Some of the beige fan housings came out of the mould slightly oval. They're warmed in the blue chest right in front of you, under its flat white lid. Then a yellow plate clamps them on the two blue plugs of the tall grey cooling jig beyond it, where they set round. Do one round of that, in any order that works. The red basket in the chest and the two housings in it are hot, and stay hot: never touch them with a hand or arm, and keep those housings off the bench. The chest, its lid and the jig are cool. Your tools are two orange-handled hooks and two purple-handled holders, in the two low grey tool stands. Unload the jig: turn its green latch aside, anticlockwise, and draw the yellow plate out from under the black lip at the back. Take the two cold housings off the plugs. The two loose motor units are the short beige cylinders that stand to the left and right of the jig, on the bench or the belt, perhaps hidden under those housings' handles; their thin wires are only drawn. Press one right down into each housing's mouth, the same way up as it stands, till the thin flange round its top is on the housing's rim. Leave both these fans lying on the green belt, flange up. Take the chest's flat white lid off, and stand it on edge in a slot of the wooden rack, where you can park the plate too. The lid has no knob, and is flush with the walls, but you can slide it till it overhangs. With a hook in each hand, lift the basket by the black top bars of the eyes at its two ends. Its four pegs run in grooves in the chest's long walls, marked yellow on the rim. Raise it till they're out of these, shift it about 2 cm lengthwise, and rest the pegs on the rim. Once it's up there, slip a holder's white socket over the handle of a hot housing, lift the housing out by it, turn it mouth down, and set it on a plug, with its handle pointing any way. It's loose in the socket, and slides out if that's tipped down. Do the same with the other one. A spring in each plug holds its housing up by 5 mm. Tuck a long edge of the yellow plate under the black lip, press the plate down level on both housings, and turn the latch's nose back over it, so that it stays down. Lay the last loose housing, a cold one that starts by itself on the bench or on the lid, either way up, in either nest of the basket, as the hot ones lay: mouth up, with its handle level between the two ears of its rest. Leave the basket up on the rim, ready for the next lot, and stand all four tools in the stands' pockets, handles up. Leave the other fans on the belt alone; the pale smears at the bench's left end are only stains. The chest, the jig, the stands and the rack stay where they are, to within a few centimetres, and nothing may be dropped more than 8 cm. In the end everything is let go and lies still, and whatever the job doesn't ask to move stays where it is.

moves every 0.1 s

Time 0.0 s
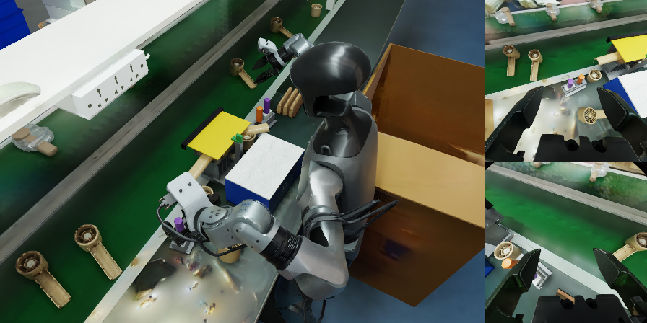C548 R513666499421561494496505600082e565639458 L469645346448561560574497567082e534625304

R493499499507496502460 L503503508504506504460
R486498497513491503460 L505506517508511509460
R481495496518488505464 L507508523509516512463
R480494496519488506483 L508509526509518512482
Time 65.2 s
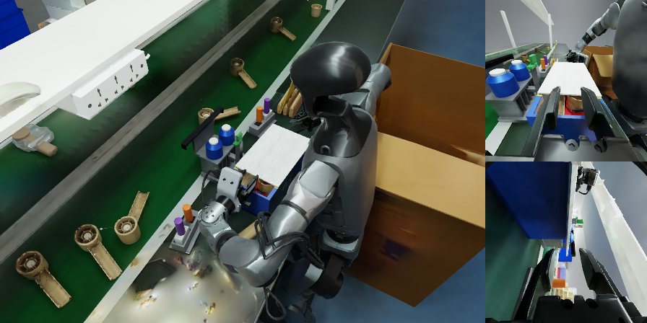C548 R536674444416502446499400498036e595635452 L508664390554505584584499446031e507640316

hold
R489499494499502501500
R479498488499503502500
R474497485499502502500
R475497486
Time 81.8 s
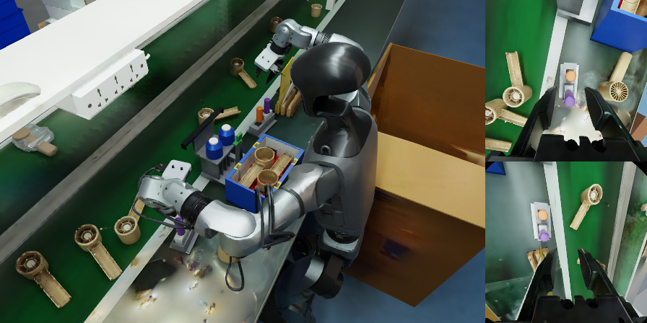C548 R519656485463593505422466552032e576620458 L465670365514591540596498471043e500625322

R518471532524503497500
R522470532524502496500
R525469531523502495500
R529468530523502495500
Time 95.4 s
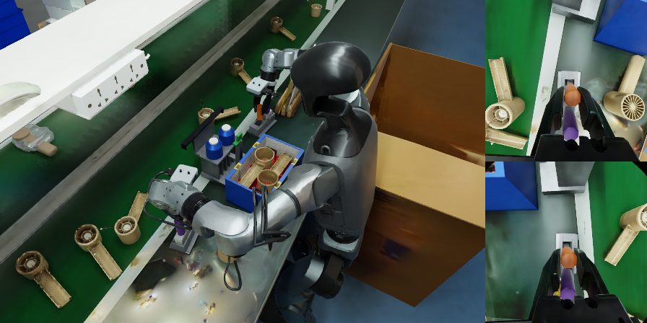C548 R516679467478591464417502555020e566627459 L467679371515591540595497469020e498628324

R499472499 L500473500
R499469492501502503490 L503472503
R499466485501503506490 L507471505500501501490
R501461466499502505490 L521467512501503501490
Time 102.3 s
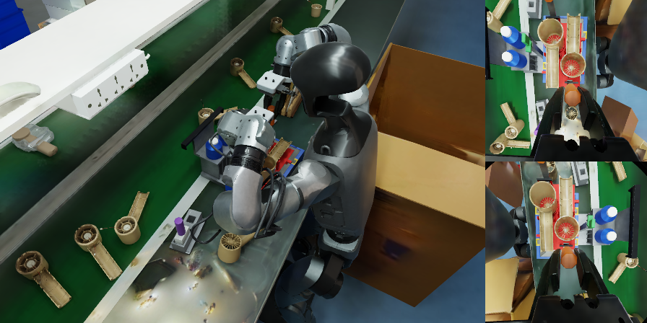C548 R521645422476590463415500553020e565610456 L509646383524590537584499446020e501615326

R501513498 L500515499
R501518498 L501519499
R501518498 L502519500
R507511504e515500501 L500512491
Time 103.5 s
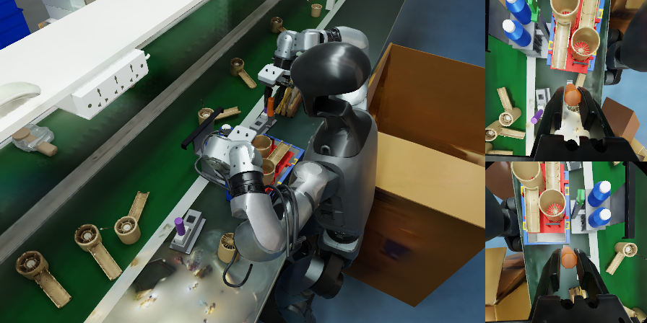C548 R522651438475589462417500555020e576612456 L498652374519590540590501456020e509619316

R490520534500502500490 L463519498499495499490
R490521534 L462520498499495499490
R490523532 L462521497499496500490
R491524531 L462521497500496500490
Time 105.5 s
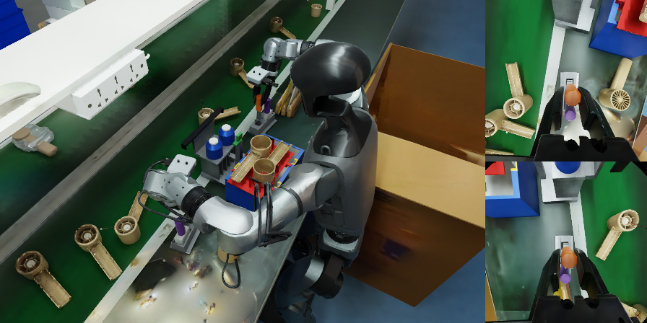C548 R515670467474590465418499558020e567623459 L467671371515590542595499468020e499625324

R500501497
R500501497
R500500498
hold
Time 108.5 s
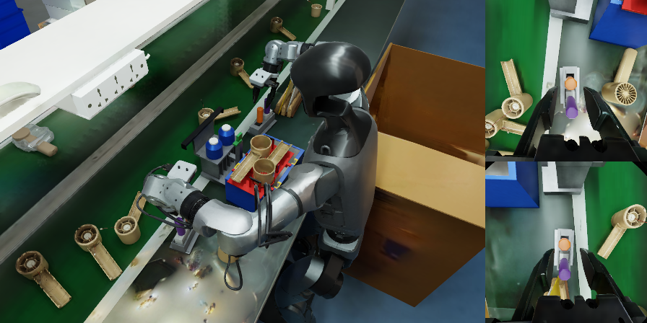C548 R517673471476591466415497553039e567624459 L466673368515592537592501461039e499626324

R497486506512487504500 L497491496491516511500
R495487505513485504500 L499493499492519512500
R494487506514484504500 L500492501493520512500
R496489506514483503500e498490498 L499491502495521513500
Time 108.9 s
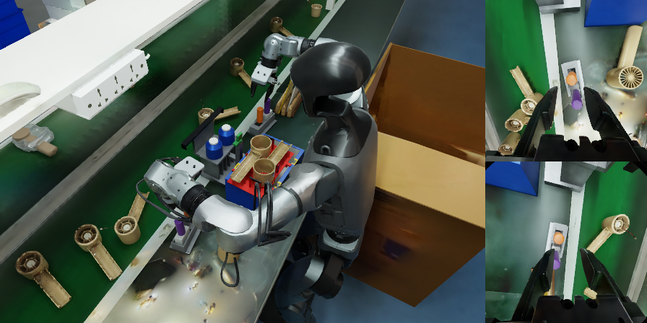C548 R515668473476594477408485535039e567622459 L466670368509596527581509442039e499625324

R498490507514483502500e497490498 L497490501496521513500
R504495508513483500500 L494491496496521512500
R507500509512483498500 L492492491495520512500
R508501509511482497500 L491498483492519509500
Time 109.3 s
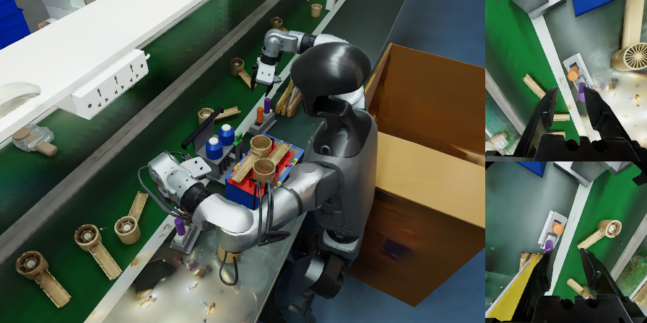C548 R516665476479597487403481512039e566620459 L465668367502598521562515423039e499624324

R509502508510483495500 L492503479490518505500
R507502505506488496500 L494504484492512502500
R507504503504490495500 L497507485491510499500
R508506502503491494500 L499508485490508497500
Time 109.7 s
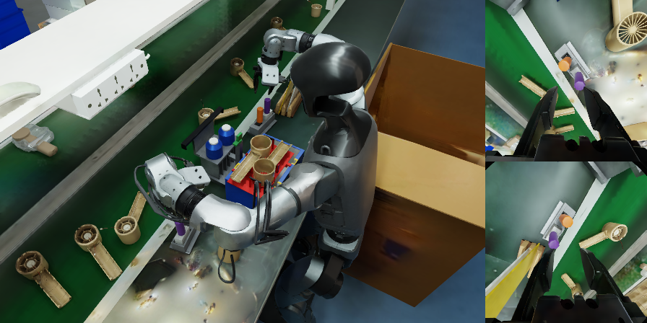C548 R518666478486599492401485496039e565620459 L463669362503599512548509413039e498625325

R508506502503491494500 L499509485489507496500
R507505502503493495500 L499507487491505497500
R506505501502493494500 L499504491495503498500
R507506501501494493500e491496498 L500502495
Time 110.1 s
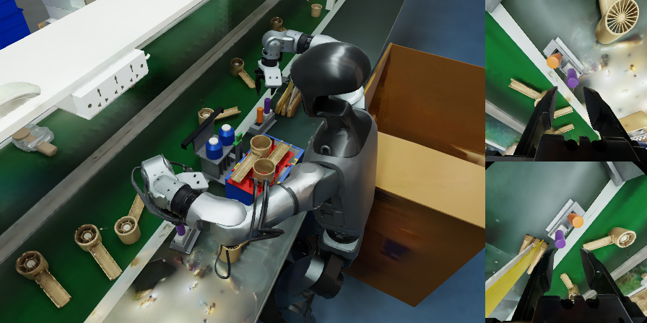C548 R520668479493600495401493486039e563620458 L463671358506600503543500410039e496625328

R507506501501494493500e490495498 L501502497
R509507500500495492500 Le501493501
R508509499500495493500 Le501491501
R504504499500497496500 L501502498
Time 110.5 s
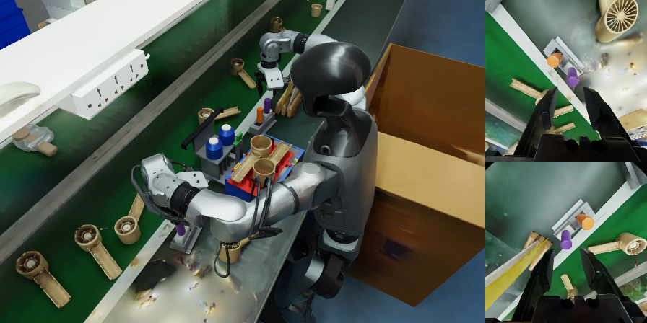C548 R522670479501600496402500480039e561620458 L463671358506600502542499409039e496623328

R502502500 L502505496
hold
L499498502
L499498501
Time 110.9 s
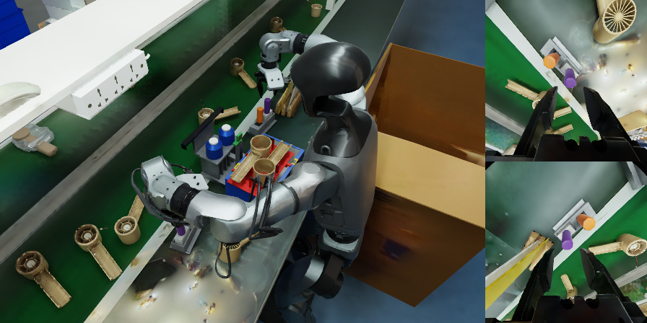C548 R522670479502600496402501479039e560620458 L463672357507600502543499410039e496623328

hold
hold
hold
hold
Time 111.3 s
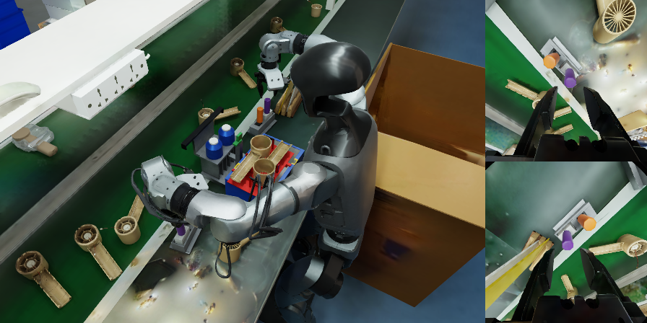C548 R523670479502600496402501479039e560620458 L463671357507600502543499410039e496623328

R500511499 L501511501
R500522498500501501500 L502522502
R500529498 L502530501
R499530499 L501530500498500501500
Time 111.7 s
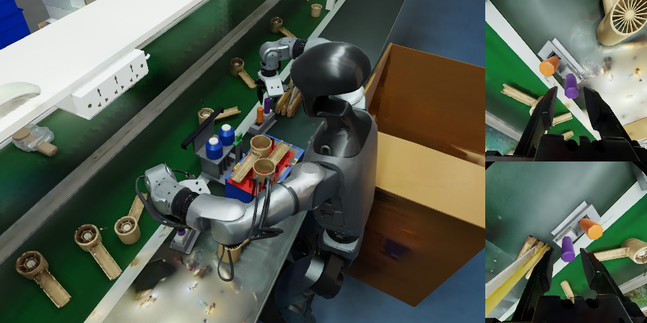C548 R523678478502600495402501480039e561622458 L464679358508600503543500410039e496625328

R500526500 L501528501
R500524500 L501525500
R500514501 L500516500
R500506501 L500507499
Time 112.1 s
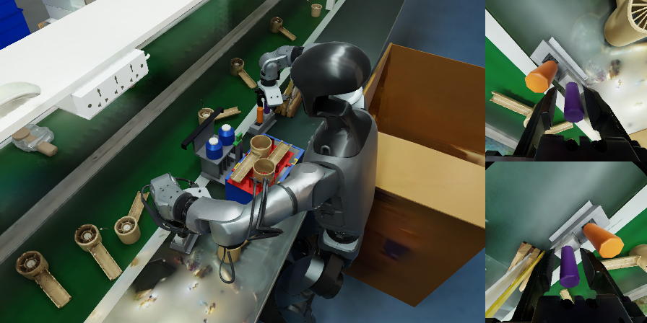C548 R523685477502600495402501479039e560625458 L464686359507600503543500410039e496627328

R500500502 L499503499
L500502499
R500500501500501500461 L500502498499500501461
R500500501500501500461 L500502498499500501461
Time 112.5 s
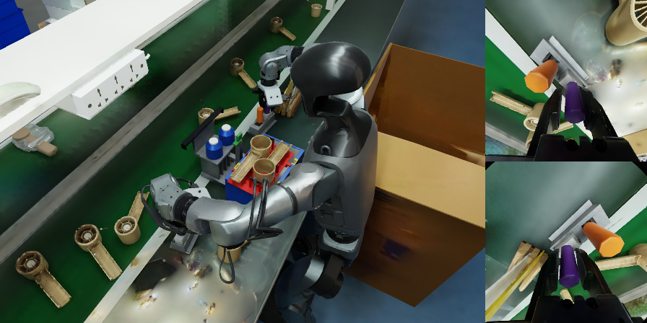C548 R523685478501600496402501480022e560625458 L464686359506600503543500410022e496627328

R500500501500500500476 L500501499499500500476
R501500500500500500481 L500501499499500500481
R501500500500500500480 L500501499499500500481
R500500500500500500480 L500501499499500500481
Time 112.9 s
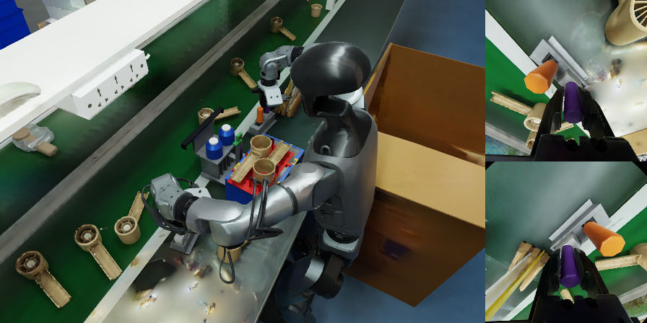C548 R523685478501600496402501480020e560625458 L464686359506600503543500410020e496627328

R500491500 L500492499
R500481500 L500482499
R499474499 L501474501
R498473498 L500470502
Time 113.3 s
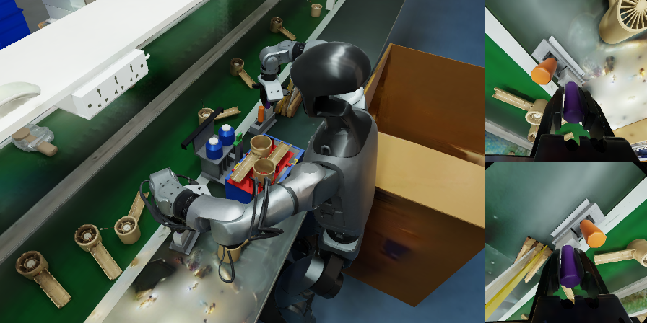C548 R523679479502600497402502480020e561622458 L464681358506600500543497410020e497625327

R504477496498504502490 L503476500506496499490
R509482493496508502490 L505482498510492499490
R514488487491512504490 L511488497514488496490
R513491481486513506490 L514492499516486494490
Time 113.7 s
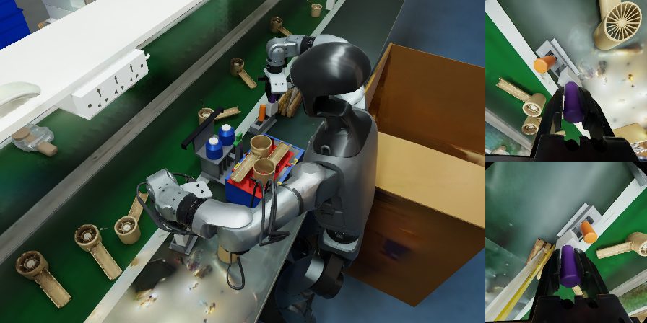C548 R528673477500600492400499491020e567619458 L466676355508599510553504415020e500623323

R512493478483513508490 L517495501516485491490
R509494477481512510490 L517497503515485489490
R508494476481512510490 L517501506513485486490
R508493475480511509490 L516503507512485485490
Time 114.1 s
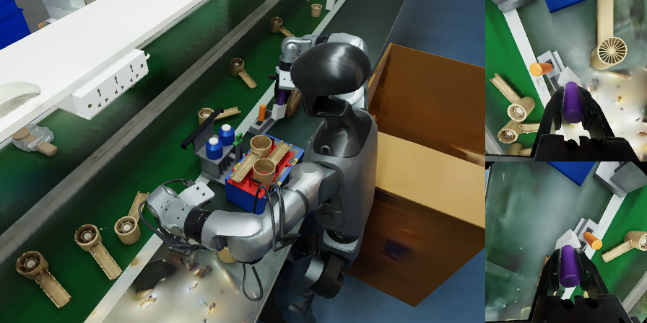C548 R534672471488595473401490510020e576617457 L472676355519595526569506428020e504623319

R507492473479511508490 L514505510511485484490
R506492473479511507490 L513506511511485484490
R506491473479512506490 L511507513510485483490
R506490472479512506490 L510507513510484483490
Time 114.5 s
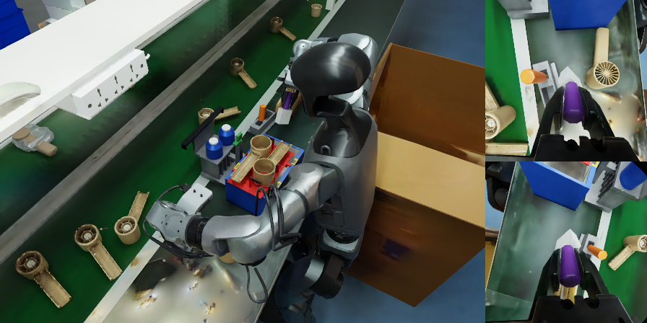C548 R538670462476586454404488527020e582616455 L477679358531586540581498441020e503625319

R505489472479512505490 L508507514510484483490
R505488471478512504490 L507506514510484484490
R504488473478513502490 L505505515510485484490
R504489474478513501490 L505504515510485484490
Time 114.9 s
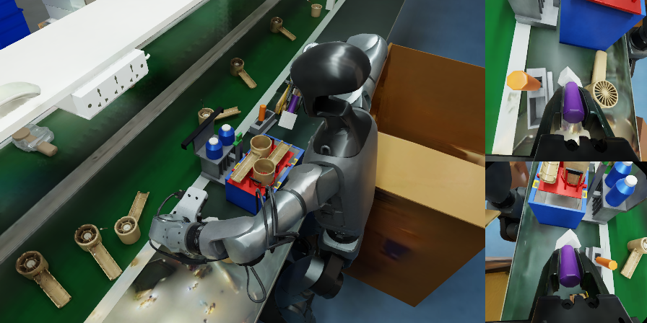C548 R540667453465572439410493543020e587614453 L480683362540574553588484455020e502627320

R503491476478512501490 L504503515511485484490
R503492478478512500490 L504501514511484484490
R502492481478512499490 L502498513512484485490
R501493482478512498490 L501496513513484485490
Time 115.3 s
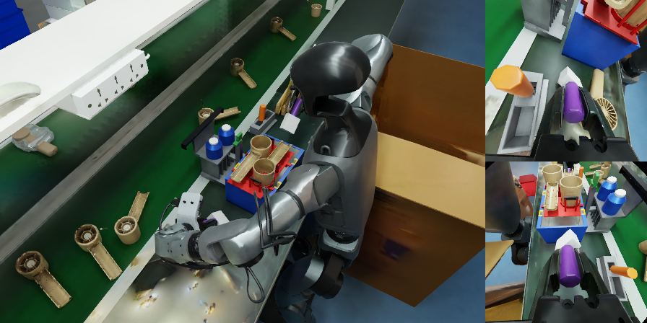C548 R542664445457555429417506556020e589613451 L483685366543559568590470469020e501630321

R501495483478512498490 L500493512513485485490
R502495484478512497490 L501490512513485486490
R502496485478512497490 L501487510513485486490
R502497486478513496490 L503484508513485485490
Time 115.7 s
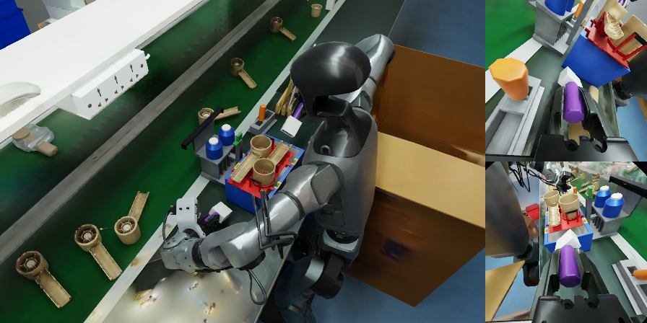C548 R542663440448539424426524563020e590613451 L484683369539541582588457480020e501632320

R502499487478513495490 L504477506513486484490
R503500487479512495490 L507472504512488483490
R504503487479511494490 L509468502512492482490
R504504488481509494490 L510469500511495482490
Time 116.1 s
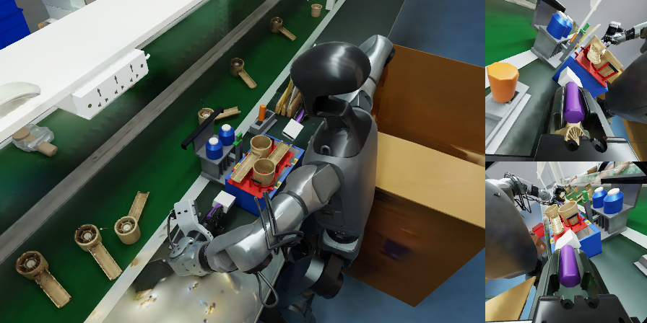C548 R544664435440524424437544564020e590614452 L487674370535523591580442484020e504630318

R503503491485507495490 L508475499509497486490
R503503492485506496490 L506478499509498488490
R504504492485506496490 L505480500510499489490
R504504493486505496490 L504482499510499489490
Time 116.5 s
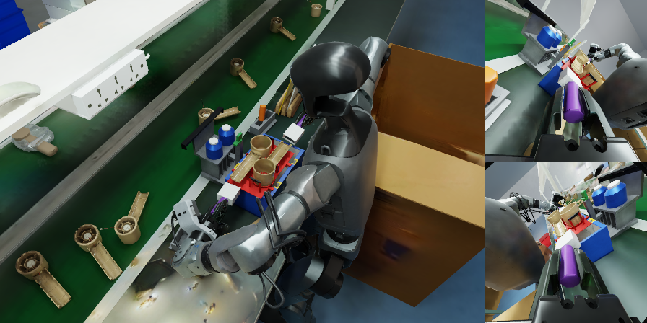C548 R544665432436515424443557559020e588616453 L490667370537508593570432478020e505629317

R503502496490504497490 L502487499507499492490
R504503495487504497490 L501493500504499496490
R505503494484504498490 L501496502e503503497
R504504495485504498490 L500497503e504503497
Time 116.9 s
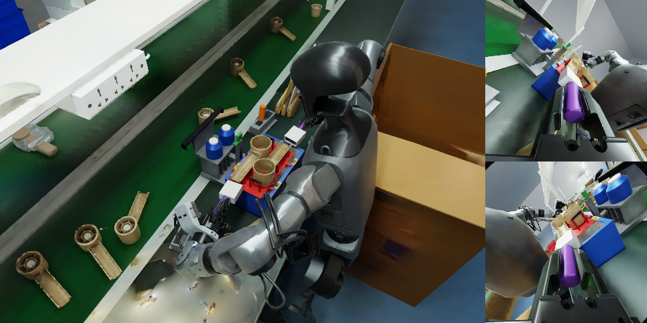C548 R545666429434504425446567550020e586619455 L491666370536502593565428476020e505629317

R502502497491503499490 L499495505
R500501497496502499490 L498492507503500504490
R499500496 L500495505
R499500495 L499497502
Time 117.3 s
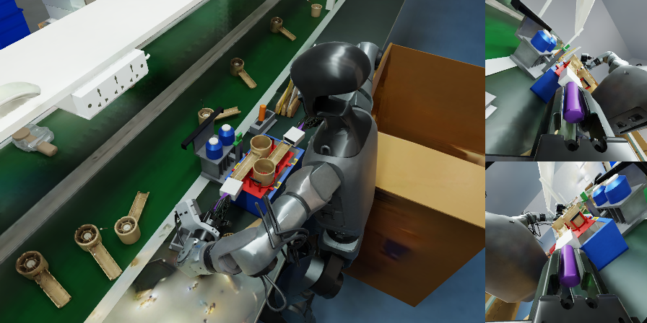C548 R544666429433501426447569549020e585621456 L491665372536501593566429475020e506630316

R500500495 L498497500
R502501496 L498497500
R503501497 L499498500
R503500497 L498498500
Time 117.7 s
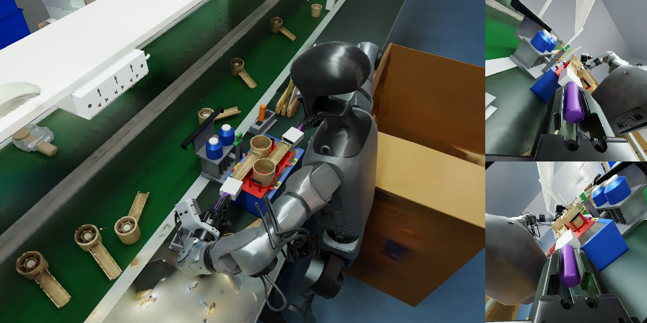C548 R544666429432501426447569549020e585621456 L491665372536501593566430475020e506630316

R503500497 L499498500
R503500497
R503501499
hold
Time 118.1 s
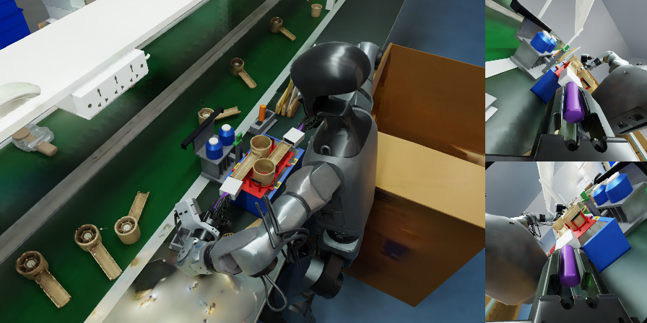C548 R544667428432501426448570548020e585621456 L491665372536501593567430475020e506630316

hold
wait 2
R498500498 L499500502
R496500496 L500500504501500500490
R494500494500499501490 L501500507502501500490
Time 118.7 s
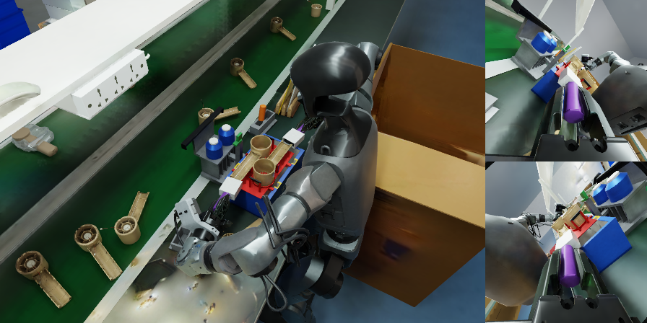C548 R544667427432501426448571548020e585621456 L491665372536501593567430475020e506630316

R493500494500498501490 L502500509502503500490
R494500495 L501500507
R494500495499497501490 L502500506501502499490
R494500494499497501490 L503501507500503499490
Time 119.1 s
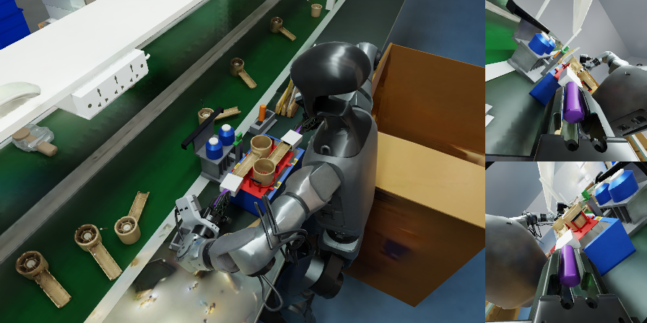C548 R542667426434500425447570547020e584622456 L491665375538499593567431472020e505631317

R494500495499497501490 L503501506
R496500497 L502501504
R498499498 L502501502
L502501502
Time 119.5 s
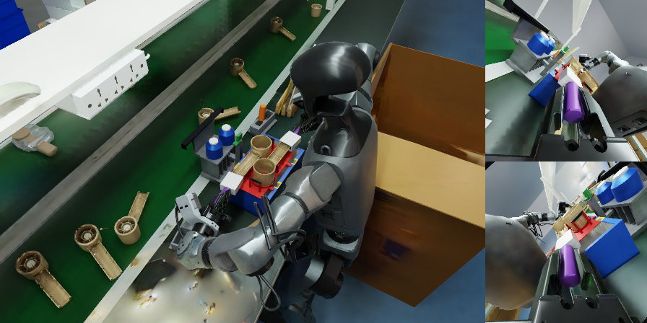C548 R541667425435499424446571546020e584622457 L491665376539499592566431472020e504631317

L502500501
hold
hold
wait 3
R495500495499497501490 L501500504501503499490
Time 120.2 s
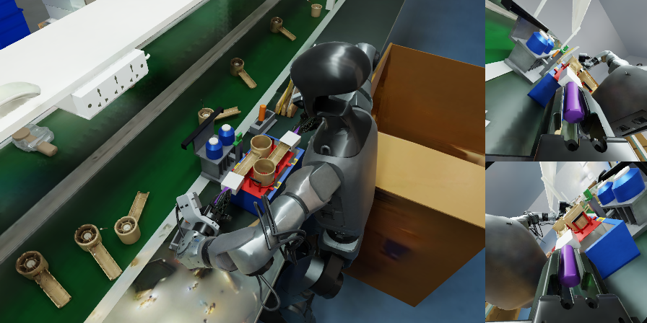C548 R541667425436499423445570545020e583623457 L492665376540499592566430471020e504631318

R491500490498494503490 L503500508502505499490
R487500486498492503490 L504501511502506499490
R486501485499492502490 L504502511502506499490
R491501490500495501490 L505502512502506499490
